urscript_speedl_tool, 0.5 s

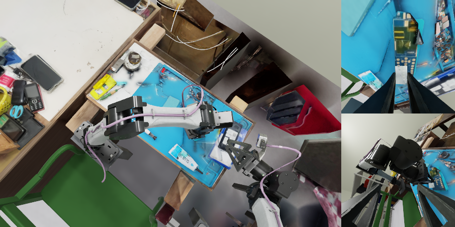R 198 744 74, -77 0 64, 30 88 36, 72. L 106 909 152, 0 100 0, 94 0 33, 22. Camera 963, 0 97 24, 100 0 0

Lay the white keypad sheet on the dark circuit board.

speedl(in_tool([0.000, 0.000, 0.000, 0.00, 0.00, 0.00]), a=5) # right
rq_move(48) # right
speedl(in_tool([0.002, 0.016, 0.016, -0.01, 0.00, 0.01]), a=5) # left
rq_move(202) # left
